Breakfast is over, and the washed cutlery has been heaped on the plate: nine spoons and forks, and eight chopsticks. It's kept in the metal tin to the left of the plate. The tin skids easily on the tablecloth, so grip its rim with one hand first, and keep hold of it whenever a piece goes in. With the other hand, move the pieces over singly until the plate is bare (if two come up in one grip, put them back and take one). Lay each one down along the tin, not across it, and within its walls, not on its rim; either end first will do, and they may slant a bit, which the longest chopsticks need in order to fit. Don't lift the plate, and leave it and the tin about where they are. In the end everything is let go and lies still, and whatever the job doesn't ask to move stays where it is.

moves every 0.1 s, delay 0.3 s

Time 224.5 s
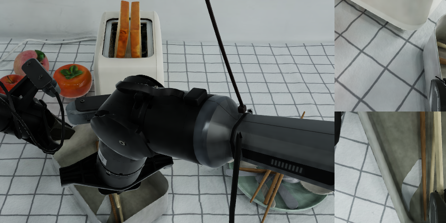C543 R477609325481593533595508531004 L455617358552575540562500421002

R499530501
R499520501
R499511501
R500505501
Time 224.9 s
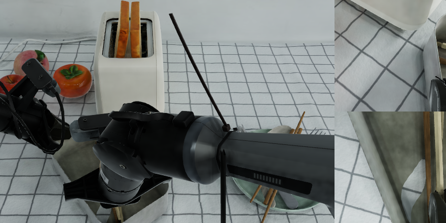C543 R477619325482593533595508531004 L455617358552575540562500421002

R500503501
R500503500
R500503500
R501503500500500501514
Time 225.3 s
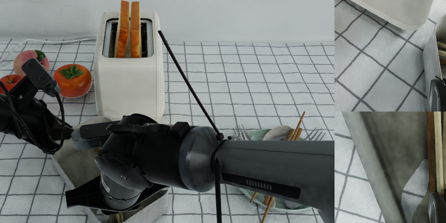C543 R476621325482592533595508531004 L455617358552575540562500421002

R501504500500500501509
R500503500500500501505
R500502501
R500502501
hold
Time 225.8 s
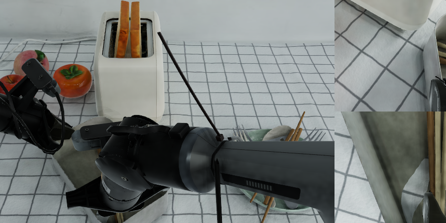C543 R477621325481592533595508531013 L455617358552575540562500421002

hold
hold
hold
hold
hold
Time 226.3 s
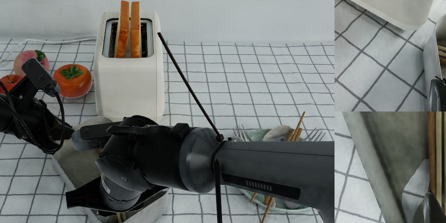C543 R476621325481592533595508531012 L455617358552575540562500421002

hold
R501487500
R501474499
R505456499
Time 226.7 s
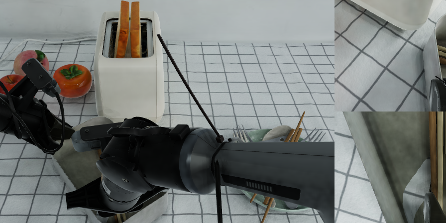C543 R476621325481592533595509531012 L455617358552575540562500421002

R508440499
R532449497499511499510
R556465495498522497510
R576485494497530496505
R586497494497532495500
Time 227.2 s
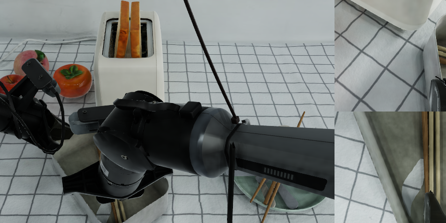C543 R478607325481592534595509530016 L455617358552575540562500421002

R588501495497533495500
R587502495497534495500
R582502495498534495500
R580502494498534494500
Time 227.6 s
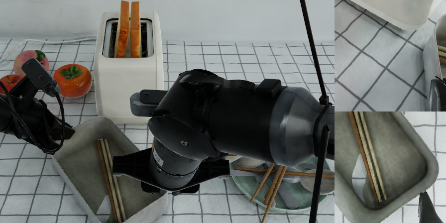C543 R503604322496594534600505496022 L455617358552575540562500421002

R566502494498528495500
R552501495499522496500
R531499497499512497500
R516498498500506498500
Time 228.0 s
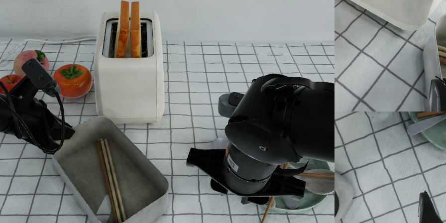C543 R528605321512594531592501460022 L455617358552575540562500421002

R508497499
R506497498
R506497499
R505497499
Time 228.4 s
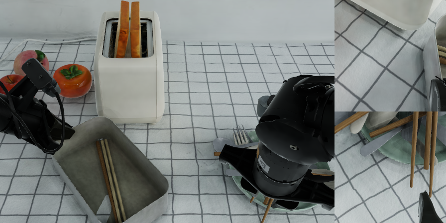C543 R534606321516594529588500452022 L455617358552575540562500421002

R505497499
R505497499
R505497499
R505497499
R505498499
R504499499
R502499499
hold
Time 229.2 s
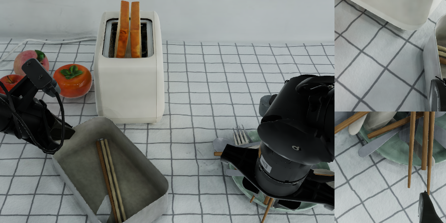C543 R534605321517594529587500451022 L455617358552575540562500421002

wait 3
R501510501
R501519502499500500500
R500526502
R498529503
R497527504
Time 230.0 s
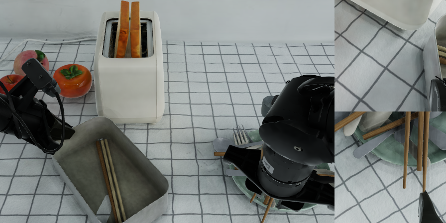C543 R536606320519594528587498450022 L455617358552575540562500421002

R497519504
R498516504499500501500
R498514503
R498515503
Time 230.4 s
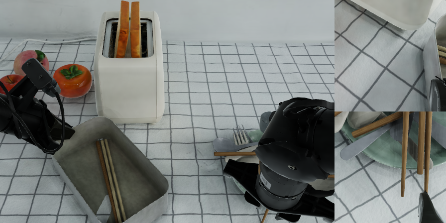C543 R536614320519594528587497450022 L455617358552575540562500421002

R498512502
R498512502
R499512502
R499513503
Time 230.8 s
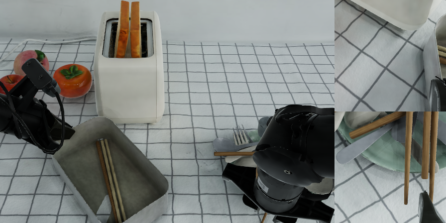C543 R536617321519594527587497450022 L455617358552575540562500421002

R499513503
R498510502
R498507501
R498506501
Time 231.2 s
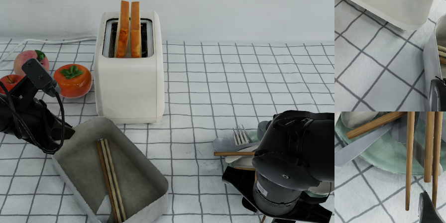C543 R537619321519594527587497450022 L455617358552575540562500421002

R498505501
R498505501
R498505501
R498505501
R498505501
R498504501
R499503500
hold
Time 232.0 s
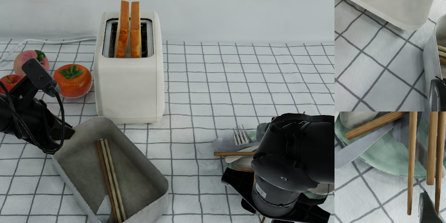C543 R537620322518595527587497450022 L455617358552575540562500421002

hold
hold
R500501500500500500478
R500500500500499500478
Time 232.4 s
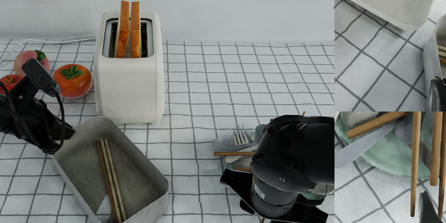C543 R536620322518595527587498450022 L455617358552575540562500421002

R500500500500500500491
hold
hold
hold
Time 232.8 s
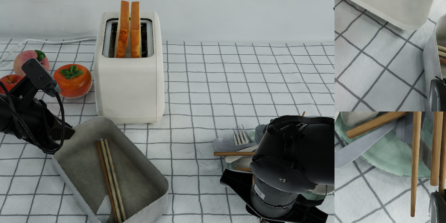C543 R536621322518595527587498450003 L455617358552575540562500421002

R501491500
R501482500
R501467500
R500453500
R502449502501496501497
R504452504501491500497
R504465505502477499497
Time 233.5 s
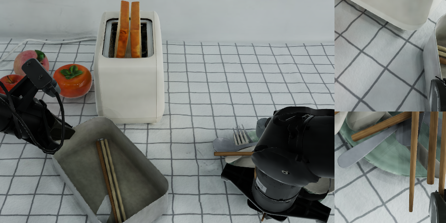C543 R536614322518594528587498451003 L455617358552575540562500421002

R503476505503466499497
R502484506504458499497
R501487507505454500497
R499488508506453500497
